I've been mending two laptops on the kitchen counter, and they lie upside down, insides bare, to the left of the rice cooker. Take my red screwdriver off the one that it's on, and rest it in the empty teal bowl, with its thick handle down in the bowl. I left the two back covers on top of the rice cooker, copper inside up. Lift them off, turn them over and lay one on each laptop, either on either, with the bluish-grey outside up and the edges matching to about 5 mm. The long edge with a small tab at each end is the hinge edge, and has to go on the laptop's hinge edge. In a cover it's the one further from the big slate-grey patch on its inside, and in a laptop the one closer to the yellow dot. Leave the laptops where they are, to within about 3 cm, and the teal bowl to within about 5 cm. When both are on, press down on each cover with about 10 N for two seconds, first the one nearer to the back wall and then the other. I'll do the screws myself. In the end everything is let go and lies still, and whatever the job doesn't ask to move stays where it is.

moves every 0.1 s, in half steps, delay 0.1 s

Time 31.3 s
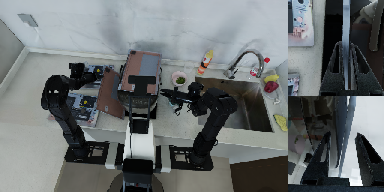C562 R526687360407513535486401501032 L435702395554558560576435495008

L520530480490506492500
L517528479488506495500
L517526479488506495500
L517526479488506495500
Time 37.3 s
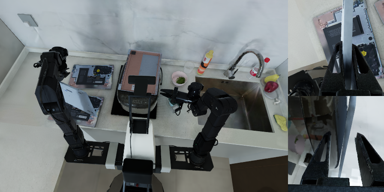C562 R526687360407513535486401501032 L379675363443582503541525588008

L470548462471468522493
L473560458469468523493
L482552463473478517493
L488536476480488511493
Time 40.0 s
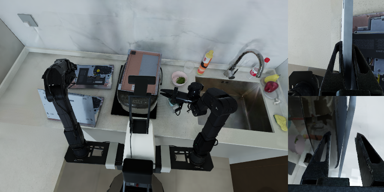C562 R526687360407513535486401501032 L371696355433569472513549586009

L503504503498502500516
L503506505500500498506
L503508505500500498523
L503510505498500499521
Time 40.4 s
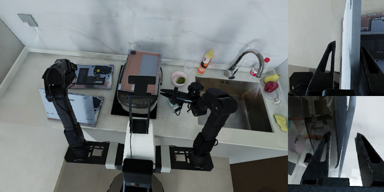C562 R526687360407513535486401501032 L371696355432568471513549586034

L505512511498500499526
L504516515498502499516
L506524525498502499508
L508530531
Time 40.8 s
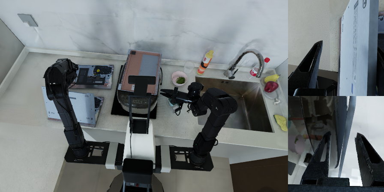C562 R526687360407513535486401501032 L371698357433568471513550586059

L507536535
L507538533496500499500
L507542533
L508544531
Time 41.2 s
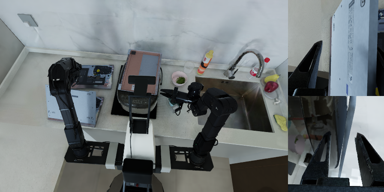C562 R526687360407513535486401501032 L372705364432567470513551585060

L507544527
L506544525496502499500
L506546523
L508548523
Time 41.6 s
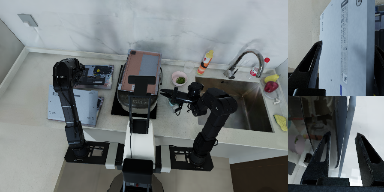C562 R526687360407513535486401501032 L373713369432567469513552584060

L507548519496500499500
L506548517
L504550515
L505550513
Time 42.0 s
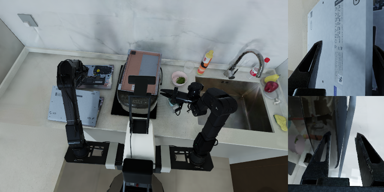C562 R526687360407513535486401501032 L374721373432566468513553584060

L505550511498500500500
L504550507
L505544511496500499500
L505536513
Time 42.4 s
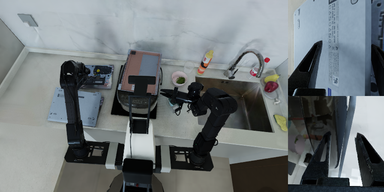C562 R526687360407513535486401501032 L374730374432566467513555583060

L507520521
L508510525
L507504529
L507504529
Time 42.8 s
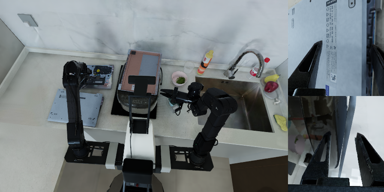C562 R526687360407513535486401501032 L374732378432566467513555582060

L507504527
L509504527
L507504521
L506506515
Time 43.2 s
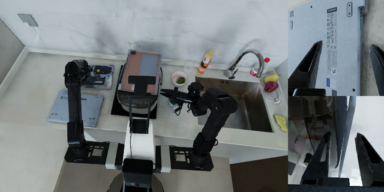C562 R526687360407513535486401501032 L375732382432566467513555583060

L504506507
L505506503
L504504501
L504504501
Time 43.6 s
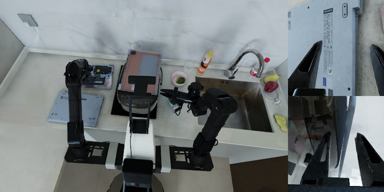C562 R526687360407513535486401501032 L375732384432566467513555583060

L504504501
L504504501
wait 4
L500482500
L500464500
L500454500
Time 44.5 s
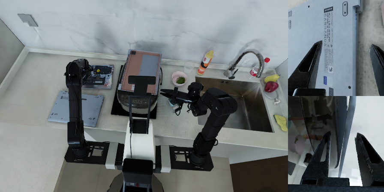C562 R526687360407513535486401501032 L376730383432565466513556582060

L499450502
L500468502507498496494
L502484501513494493494
L531502500520490480480
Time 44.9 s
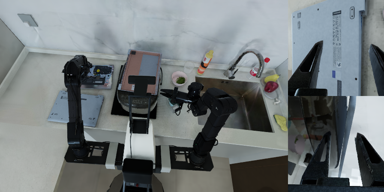C562 R526687360407513535486401501032 L377724384435569468513551585055

L557514498525488469483
L597516498526492458473
L626516499527494452481
L642506498530494449475
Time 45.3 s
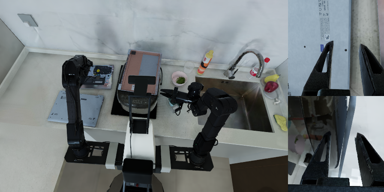C562 R526687360407513535486401501032 L394728385460589479518530594022

L642498497532494448484
L628510498531496451488
L615532499528496456500
L567546495516496473500
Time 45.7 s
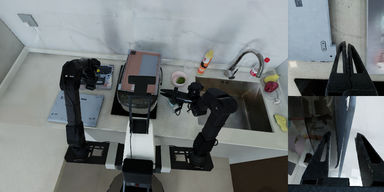C562 R526687360407513535486401501032 L418729386491600497519504598000

L526550489503500489500
L500546494
L497544495
L499526490
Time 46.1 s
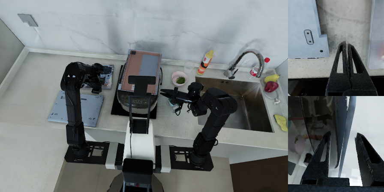C562 R526687360407513535486401501032 L425739385500600502519498598000

L503512487
L506504484
L509500485
L508498483
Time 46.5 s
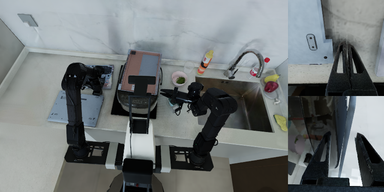C562 R526687360407513535486401501032 L426741383500600501519499598000

L506500484
L505500486
L503500489
L500500492
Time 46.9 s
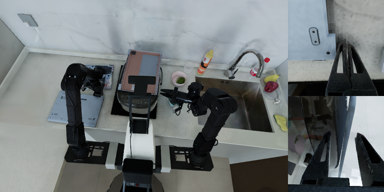C562 R526687360407513535486401501032 L427740381500600502519498598000

L499500494
L499502494
L499502494
L500500500
L500500506
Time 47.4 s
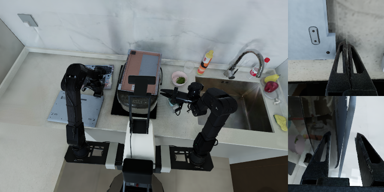C562 R526687360407513535486401501032 L428740381500600502519498598000

L502500514
L502500522
L502500522
L501500520
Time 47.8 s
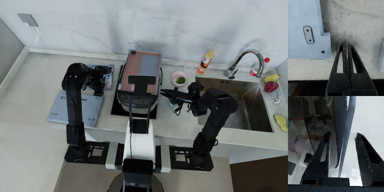C562 R526687360407513535486401501032 L428740383500600501519499598000

L501500512
L500500506
L499500504
L499500504
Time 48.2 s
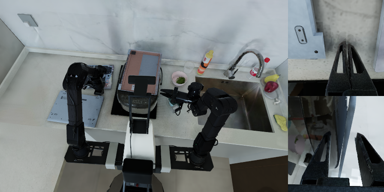C562 R526687360407513535486401501032 L428740384500600501519499598000

L499500504
L499500504
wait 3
L498482500
L500464500
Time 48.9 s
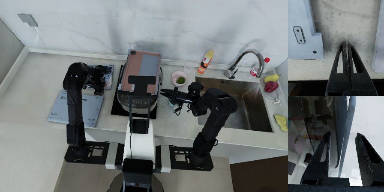C562 R526687360407513535486401501032 L428740384500600501519499598000

L500452502
L501450504
L486460493504494499500
L473468482503490497500
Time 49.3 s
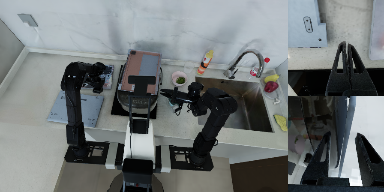C562 R526687360407513535486401501032 L428732385500600502518498598000

L434470453497476495500
L403472430492464494500
L384482418489458499500
L385494416488458501500
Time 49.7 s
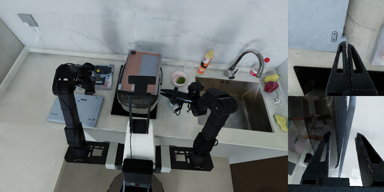C562 R526687360407513535486401501032 L412726374503600499498501600000

L390502417488456501500
L392504418488454503500
L394500418493452504500
L395498420495452505500
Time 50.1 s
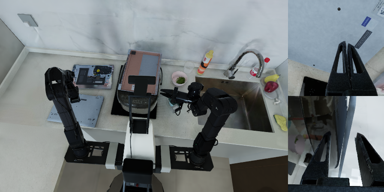C562 R526687360407513535486401501032 L391727359503600492468508595000

L398498417498450507500
L400498416501448506500
L400500410504446507500
L397504405507442511500
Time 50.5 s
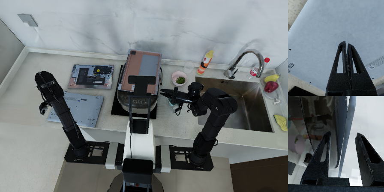C562 R526687360407513535486401501032 L373726345500600493442506581000

L409526410508442506500
L419546418511446503500
L454554448508466498500
L482552472501484498500
